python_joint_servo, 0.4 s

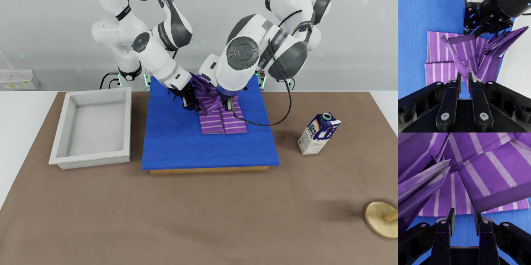R joints 3 -12 30 -139 48 136 -89, 388 -45 142, -2 51 -86, 100 2 -1, 32. L joints -32 27 -5 -64 -14 69 43, 457 44 263, -47 -2 -88, -86 -19 47, 14. Camera 1051 -45 882, -58 1 -81, 0 100 1
right.servo_j([0.060, -0.212, 0.524, -2.419, 0.831, 2.373, -1.553])
right.gripper.move(0.032)
left.servo_j([-0.553, 0.470, -0.084, -1.124, -0.251, 1.197, 0.750])
left.gripper.move(0.014)

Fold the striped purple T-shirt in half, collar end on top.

right.servo_j([0.005, -0.361, 0.458, -2.433, 0.691, 2.208, -1.496])
left.servo_j([-0.528, 0.640, -0.078, -1.003, -0.246, 1.177, 0.738])
left.gripper.move(0.000)
